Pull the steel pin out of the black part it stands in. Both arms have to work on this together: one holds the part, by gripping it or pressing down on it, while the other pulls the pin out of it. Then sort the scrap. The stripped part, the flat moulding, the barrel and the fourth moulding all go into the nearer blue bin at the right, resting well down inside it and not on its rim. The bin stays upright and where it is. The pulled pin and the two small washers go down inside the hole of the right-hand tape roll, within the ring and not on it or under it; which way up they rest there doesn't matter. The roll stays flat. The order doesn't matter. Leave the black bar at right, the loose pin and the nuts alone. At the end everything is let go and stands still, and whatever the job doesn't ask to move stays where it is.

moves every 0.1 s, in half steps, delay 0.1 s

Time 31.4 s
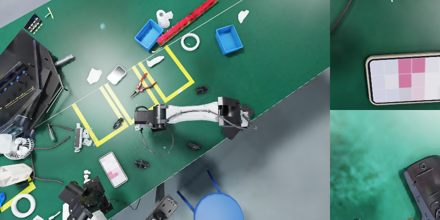C582 R497742264491599495477503597028 L436721191492600495451501587097

R551496366504486504500
R547496394504488504500
R537496425505492506500
R522494456505496506500
R508494479505500506500
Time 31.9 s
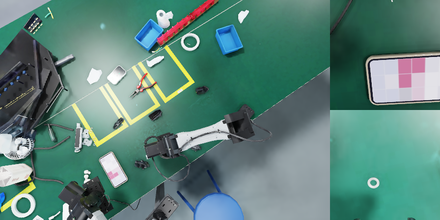C582 R508743239492600494466503594028 L436721191492600495451501587097

R499492493505500506500
R496492496505500506500
R496492496504498507500
R496492496504498507500
R496492496504496507500
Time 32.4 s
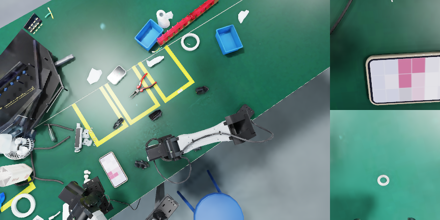C582 R508743238492600494467503594028 L436721191492600495451501587097

R496494496504498504500
hold
hold
hold
hold
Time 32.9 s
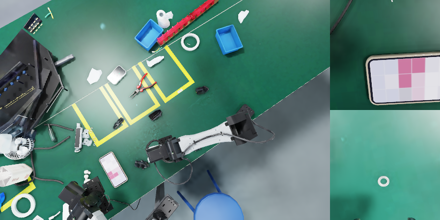C582 R508742237490599496466500594028 L436721191492600495451501587097

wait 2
R496520498502498496500
R494540497503498492500
R496540498503498492500
R496552498503498489500
R496550498505500487500
R496548498503500489500
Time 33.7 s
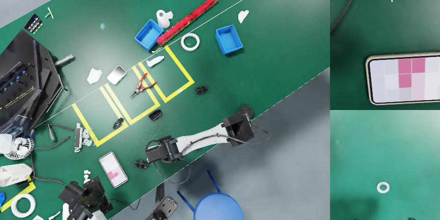C582 R508746237493600497466500594028 L436721191492600495451501587097

R497544500503500489500
R497540500502500490500
R496538498502500490500
R497536500502500490500
R497534500503500492500
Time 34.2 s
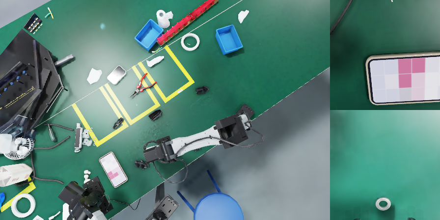C582 R507751237497600499466500594028 L436721191492600495451501587097

R497534500503500492500
R497536500502500490500
R500532500503500492500
R501526501502500493500
R501520501500500494500
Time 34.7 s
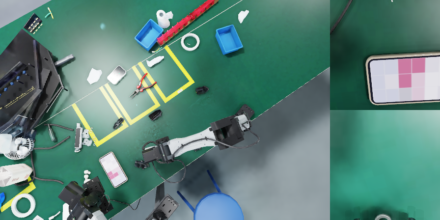C582 R507754237499600500466500594028 L436721191492600495451501587097

R501518501500500494500
R501518501
R501518501
R501516501
R501510501
R501508501
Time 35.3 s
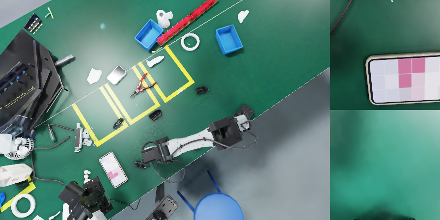C582 R507756237501600500466500594028 L436721191492600495451501587097

R503508503
R503506503
R504506502
R503506500501498499472
R504506502501498499472
R503506503501500499492
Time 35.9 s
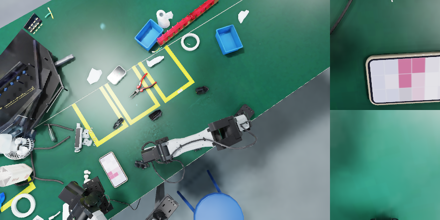C582 R507756237501600499466501594009 L436721191492600495451501587097

R504506502501500499493
R504506502501500499493
R504506502
R503506503
R503506503
R504506502
R504506502
R503506503
R503506503
R504506502
R503470503498500507493
R503432503495500515493
R505398520493502522493
R503364535490504531493
R508386558493504522493
R516428583498506510493
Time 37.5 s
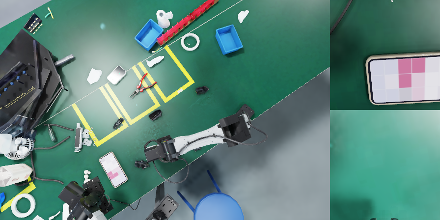C582 R507745239493600497466500594009 L436721191492600495451501587097

R526468590503504497493
R532482590505504493493
R528476586503504494493
R525470586503504497493
R525468586501506499493
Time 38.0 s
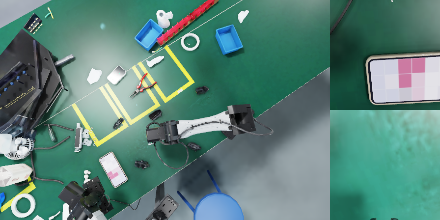C582 R511742257499600499472500596009 L436721191492600495451501587097

R526470587500506497493
R528472586500506497493
R526472585499508499493
R526472585499508499493
R528472583499508499493
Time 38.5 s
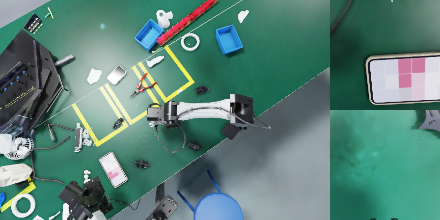C582 R516742275506600499480502598009 L436721191492600495451501587097

R525474583499508499493
R521474584499508501493
R515474584499508501493
R515476584499508501493
R515482584497508500493
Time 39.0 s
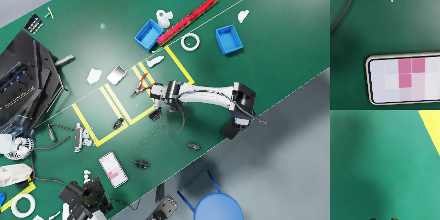C582 R522740293512599497489505599009 L436721191492600495451501587097

R519486583496508498493
R518486584497508500493
R518486584496508501493
R518486584496506501493
R518486584497506503493
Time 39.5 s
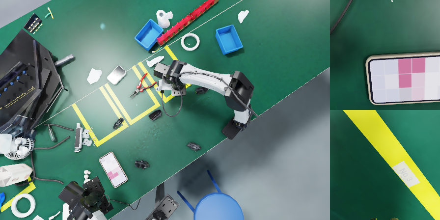C582 R526740310515599492499508600009 L436721191492600495451501587097

R518486584498506504493
R518484581498506504493
R519484583498504504493
R519486586498504507493
R519486586498504507493
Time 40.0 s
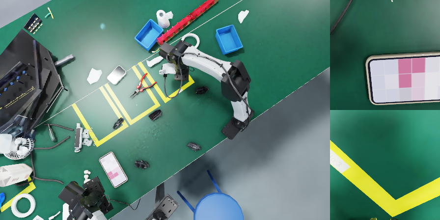C582 R530740327515598488506511599009 L436721191492600495451501587097

R521484584501502507493
R518484584504502510493
R519484583505500512493
R521484584508500512493
R523486584508500512493
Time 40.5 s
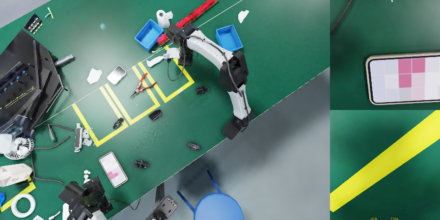C582 R534740346511599488510510599009 L436721191492600495451501587097

R522486583508498512493
R522484583511498512493
R522484583512496513493
R521484584514496512493
R522484586514500512493
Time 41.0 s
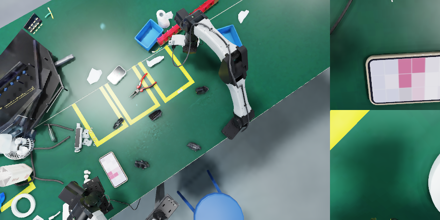C582 R539740363504600494510505599009 L436721191492600495451501587097

R522486586515504511493
R522486586516508512493
R521506576512508508493
R519528564507508505493
R515538552503506503493
